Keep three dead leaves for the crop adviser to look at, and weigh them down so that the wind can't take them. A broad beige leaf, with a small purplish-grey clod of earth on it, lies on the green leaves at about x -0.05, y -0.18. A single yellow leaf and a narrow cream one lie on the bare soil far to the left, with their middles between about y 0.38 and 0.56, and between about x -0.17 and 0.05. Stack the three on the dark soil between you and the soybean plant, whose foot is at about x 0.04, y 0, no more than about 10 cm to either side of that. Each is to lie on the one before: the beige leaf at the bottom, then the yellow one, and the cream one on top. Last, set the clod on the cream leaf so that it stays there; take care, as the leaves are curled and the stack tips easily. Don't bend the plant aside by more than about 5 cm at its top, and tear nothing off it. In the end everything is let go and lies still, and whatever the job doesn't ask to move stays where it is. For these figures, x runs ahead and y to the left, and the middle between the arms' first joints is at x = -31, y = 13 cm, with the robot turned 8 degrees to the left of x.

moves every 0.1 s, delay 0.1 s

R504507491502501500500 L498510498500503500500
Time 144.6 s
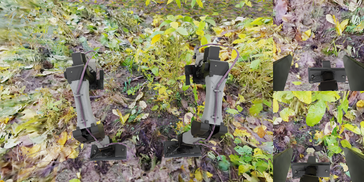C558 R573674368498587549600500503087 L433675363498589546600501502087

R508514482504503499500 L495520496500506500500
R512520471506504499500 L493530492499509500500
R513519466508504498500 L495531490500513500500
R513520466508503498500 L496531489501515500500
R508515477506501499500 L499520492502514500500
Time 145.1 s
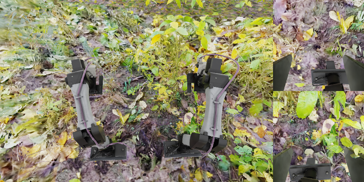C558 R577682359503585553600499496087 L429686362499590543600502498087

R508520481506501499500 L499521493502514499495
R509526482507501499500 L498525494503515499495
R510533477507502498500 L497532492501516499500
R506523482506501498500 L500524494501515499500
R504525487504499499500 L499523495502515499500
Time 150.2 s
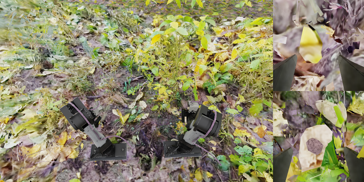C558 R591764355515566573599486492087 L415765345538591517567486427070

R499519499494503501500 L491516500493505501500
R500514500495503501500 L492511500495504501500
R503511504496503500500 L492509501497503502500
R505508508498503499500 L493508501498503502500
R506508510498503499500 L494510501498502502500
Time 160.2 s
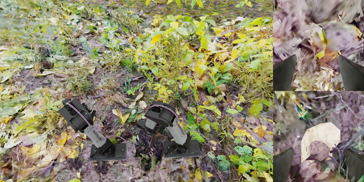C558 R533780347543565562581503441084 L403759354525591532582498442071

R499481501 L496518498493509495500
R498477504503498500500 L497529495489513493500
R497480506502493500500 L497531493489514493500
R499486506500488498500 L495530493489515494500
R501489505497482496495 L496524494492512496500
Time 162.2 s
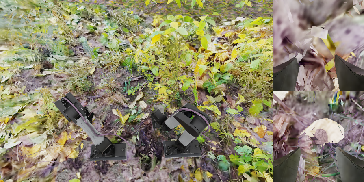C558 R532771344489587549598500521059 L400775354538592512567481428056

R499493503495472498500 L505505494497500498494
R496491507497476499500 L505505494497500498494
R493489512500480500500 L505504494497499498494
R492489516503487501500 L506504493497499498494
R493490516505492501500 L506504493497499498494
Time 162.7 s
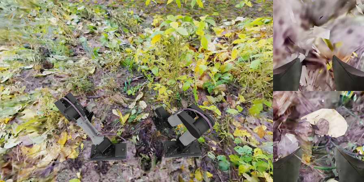C558 R534771340480592534590503544054 L399775354538592512567482428048

R495491515505495500500 L506504493497499498495
R496491516505497500500 L506504493497499498495
R497491516506498500500 L506504493497499498507
R498492514505499500500 L506504493497499498500
R500496509503500499500 L506504493497499498500
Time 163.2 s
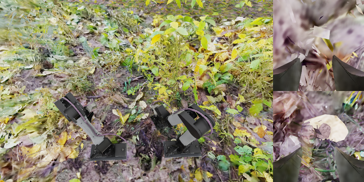C558 R532770342477591534586504550054 L400775354538592512567482428048

R500498505 L506504493497499498500
R501500502 L506504493497499498500
R502501500 L506504493497499498500
R502501500 L506504493497499498500
L506504493497499498500
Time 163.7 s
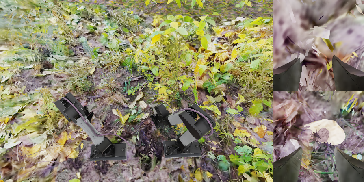C558 R531768344476590536586503551054 L400775354538592512567482428048

L506504493497499498500
L506504493497499498500
L506504493497499498500
L504497495497499498500
L502491497497499498500
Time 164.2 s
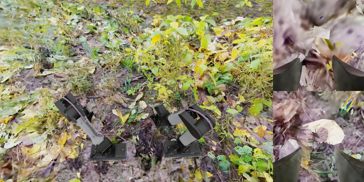C558 R532768344477590536586502551054 L400775354538592512567482428048

L504478498497499498500
L502466502
L508460507503500503500
L514455511506501506500
L525455510506502505500
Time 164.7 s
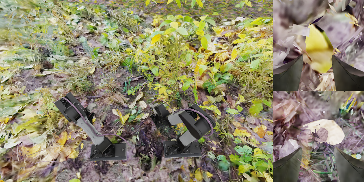C558 R532768344477590536586502551054 L404771349544590505565472430048

R501502499500501498495 L535464506504503503500
R501504499501503497495 L539472504504502502500
R501505499502504496500 L542477503504502502500
R500503500502503497500 L529480506505500502500
R500504501503505496500 L529480508505500501500
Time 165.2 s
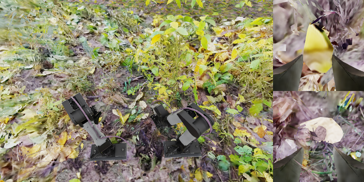C558 R533770344481591536587499549050 L419762347541591502560475424048

R499505502504506495500 L533480508505500501500
R499506502505507494500 L541478507506501501500
R500504503505506496500 L531480508506499500500
R500503504505505497495 L531481508506499499500
R500503504504504498495 L536482507506499499500
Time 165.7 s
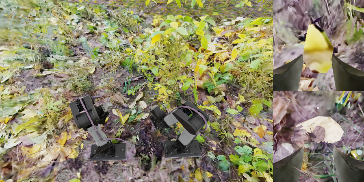C558 R533772344490591539590491544049 L432758346540592500556475421048

R499504503503503498500 L545480505506501499500
R498502503502502499500 L534481507506499499500
R497503503 L532483507506498498500
R497503504 L531484506505498498500
R498505503 L533484504505499498500
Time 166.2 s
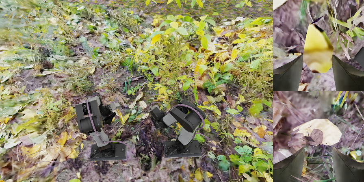C558 R534774344494591541591488541046 L444755344538592498553476418048

R498504502 L529484506505498497500
R498503502 L525485506505498497500
R498501502 L519487506505498497500
R498502503 L517487506505498497500
R498503503 L516488506505498497500
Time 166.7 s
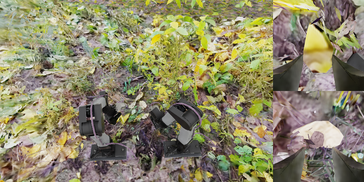C558 R533775345494591541591488541046 L452753344538592497551476417048

R498504503 L516488506506499497500
R499503502 L516488506506499497500
R498503503 L516487506506499497500
R499503503 L516487506505499497500
R499502502 L514488506505498497500
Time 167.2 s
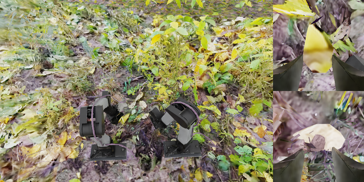C558 R533777345493591541591488541046 L455753343538593497551476417048

R500501501501500500495 L511489506505498497500
R500500502501500500495 L509489506506498497500
R500500502501500500494 L508489506506499497500
R500500502501500500494 L508489506506499497500
R500500501501500500494 L508489507505499497500
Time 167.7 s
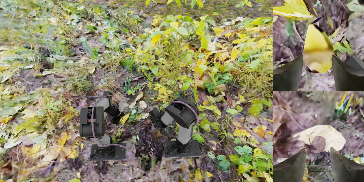C558 R533777346493591542591488541039 L457752343538593497551477417048

R501500501501500500494 L506491506504499497500
R501500500500500500494 L504495503502500498500
R502501499500500499494 L502497503
R502501499500500499494 L501498502
R501501498500500500494 L500498502
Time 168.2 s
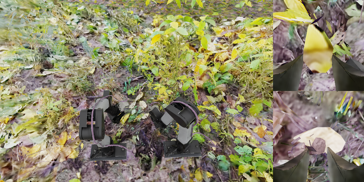C558 R532777346493590543591488540028 L459750344540592500551478417048

R501500498500499500494 L500499502
R501500498500499500494 L500499502
R501500498499499500494 L500499502
R501500498499500500494 L500499502
R501500498499500500494 L499499502
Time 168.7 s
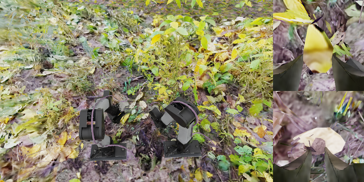C558 R532777347493590543591488540021 L459750344540592500551478417048

R501500498499500500495 L499499502
R501500498499500500507 L499499502
R501500498
R501500498
hold
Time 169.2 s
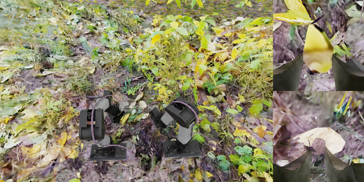C558 R533777346493590543591488540020 L459750345540592501551479417048

hold
hold
R496495503502500502500
R493490507504500504500
R493485506503496505500
R495483503500492505500
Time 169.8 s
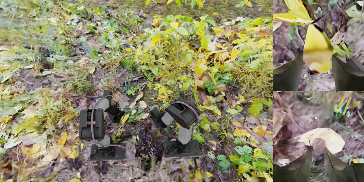C558 R532776347492590544591489540020 L459750345540592501551479417048

R499481499496485505500
R500478496493479506500
R504474495494474508500
R505471496497471509500
R511472498501471510500 L508501499501500500500
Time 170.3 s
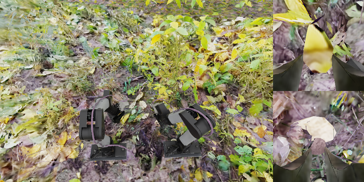C558 R537767345481592534584497554020 L459750345540592501551479417048

R518475497504472510500 L517502499
R521478496506475509500 L522503497501499499500
R521480496507475508500 L530506491500498499500
R521480498508475508500 L536509487500498499500
R522479501509474509500 L541510485
